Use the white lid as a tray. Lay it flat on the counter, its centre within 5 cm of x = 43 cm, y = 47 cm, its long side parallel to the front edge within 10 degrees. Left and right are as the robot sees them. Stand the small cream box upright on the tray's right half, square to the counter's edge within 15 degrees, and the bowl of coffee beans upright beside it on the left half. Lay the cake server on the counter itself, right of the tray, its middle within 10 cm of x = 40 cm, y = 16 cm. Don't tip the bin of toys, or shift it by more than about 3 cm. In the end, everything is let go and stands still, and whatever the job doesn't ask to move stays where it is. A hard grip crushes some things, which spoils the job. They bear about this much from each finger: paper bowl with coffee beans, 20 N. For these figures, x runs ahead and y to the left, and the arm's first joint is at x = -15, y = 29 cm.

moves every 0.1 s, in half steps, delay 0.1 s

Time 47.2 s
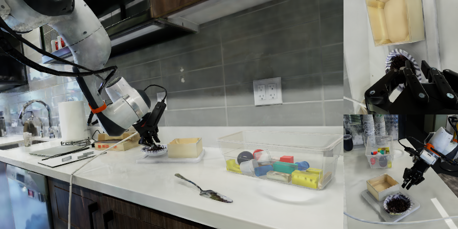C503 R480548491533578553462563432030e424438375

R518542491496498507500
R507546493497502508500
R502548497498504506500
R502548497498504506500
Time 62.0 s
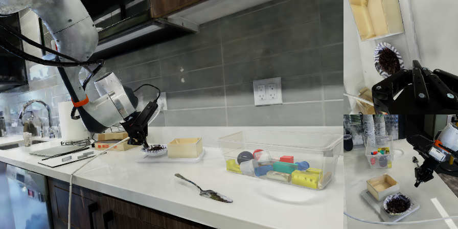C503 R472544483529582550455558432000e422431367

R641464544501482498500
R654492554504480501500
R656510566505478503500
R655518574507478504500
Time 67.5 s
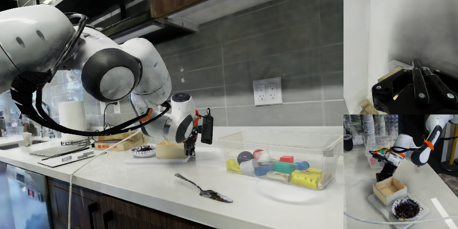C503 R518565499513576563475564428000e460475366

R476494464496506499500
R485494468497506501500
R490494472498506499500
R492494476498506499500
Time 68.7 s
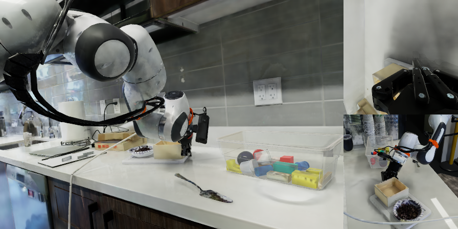C503 R514564494515578561473563427000e459467364

R501502506
R501502506
R501502506
R503502507
R503502507
R503502507
R503502507
R503502507
R503502507
R503500507
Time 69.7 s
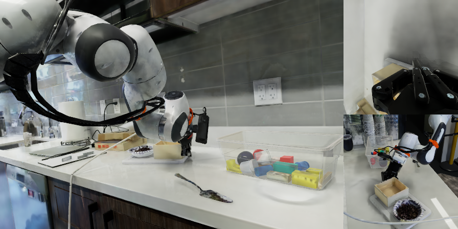C503 R514564494515578561473563427000e459467364

R501500506
R502498504
hold
hold
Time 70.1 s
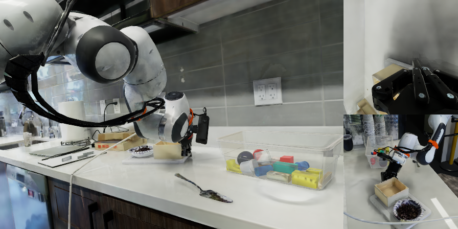C503 R515564494515578561473563427000e459468364

hold
hold
hold
R508476496500500500540
R520452492500500500540
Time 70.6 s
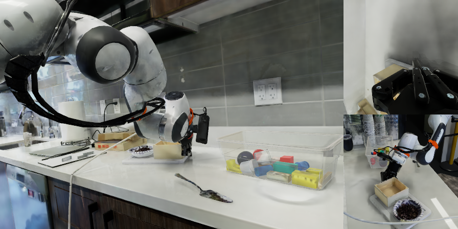C503 R515564495515577562473563427004e459467363

R522414488502510508540
R519386482499520516540
R501378488498534528535
R481378499498544535527
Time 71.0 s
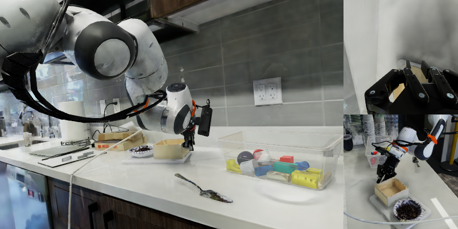C503 R519550496517575564464565433038e458464363

R453414524498554542518
R433452542498560547509
R423488557498564547500
R426504568499566548500
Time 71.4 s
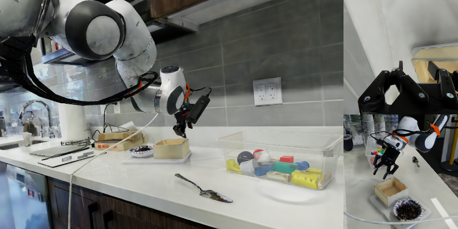C503 R513540502517577562438557446057e452457366

R429508573501568546500
R436506575502570547500
R441502578502570547500
R441502581502570547500
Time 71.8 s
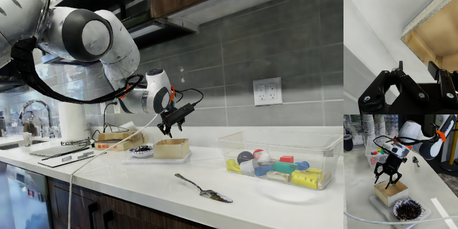C503 R500541515518580558412540473057e442457378

R443506585505570547500
R443510589505568547500
R449514584506562542500
R455514578505556539500
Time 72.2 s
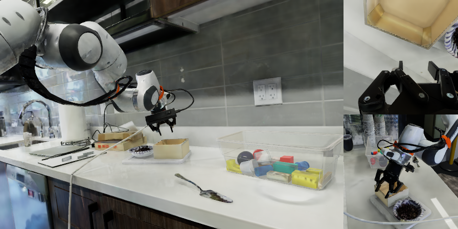C503 R489541528518582554402518506057e432463388

R469512561504544529500
R481508547502534523500
R494506527500522514500
R503502514499512509500
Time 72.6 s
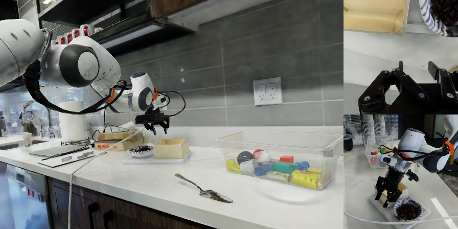C503 R483543537518583552404504527057e427472395

R505502503498508506500
R506500499498504506500
R502502497497504505500
R499502494497502505500
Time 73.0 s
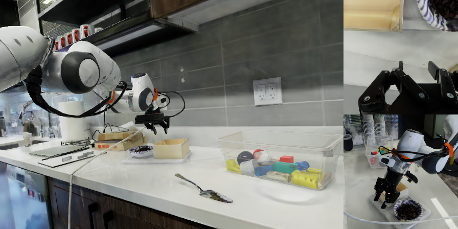C503 R483543538518583552405501531057e427475396

R498502496
R497502498
hold
hold
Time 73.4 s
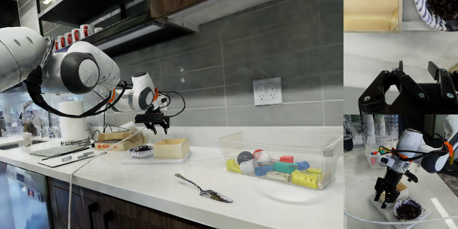C503 R483543538517584551405500532057e426476396

hold
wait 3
R500526500
R500554500
R500578500
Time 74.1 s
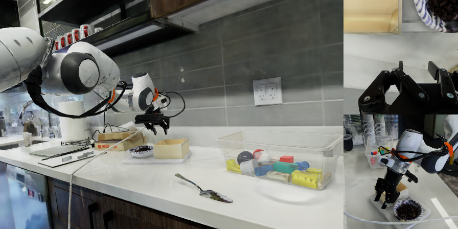C503 R483545538517585551405500532057e426477397

R502590504
R504578508
R505562511505500496500
R506544513505500496500
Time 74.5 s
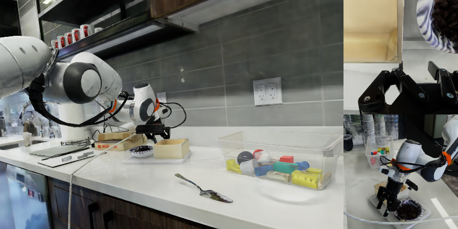C503 R482558536516586549405500532057e427482398

R506530513506500494500
R507520507502498497500
R509516501498498499500
R517508485494500501500
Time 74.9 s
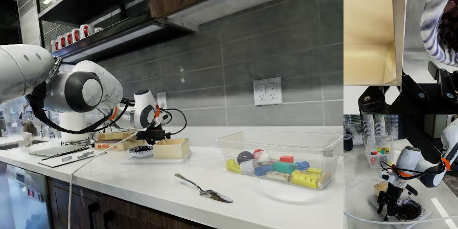C503 R483564536516586548405500532057e427488398

R523502472491500503500
R531498461489500502500
R537498452488500504500
R537496445488502504500
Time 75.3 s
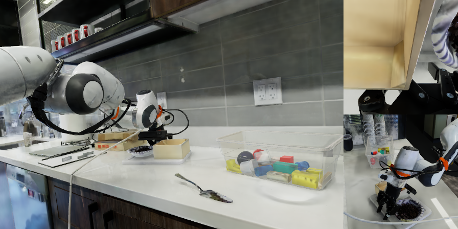C503 R486566533516588545405501532057e428488398

R536496440489504505500
R531494436489506505500
R527496431488508507500
R521496430486508507500
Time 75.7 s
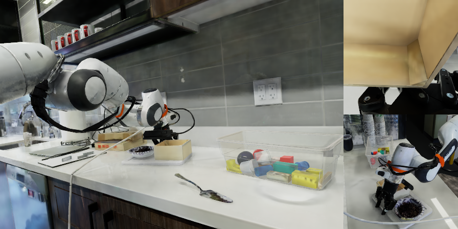C503 R492566528516589542406501534057e431486396

R517496427486510507500
R503496423484514509500
R490496418484518509500
R480496415482520509500
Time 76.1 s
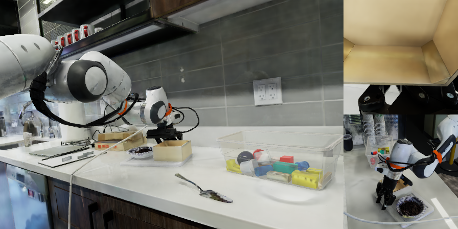C503 R497566521516591537407501538057e432481394

R472496412481522511500
R469496410481522511500
R466496410481522511500
R463494411481522511500
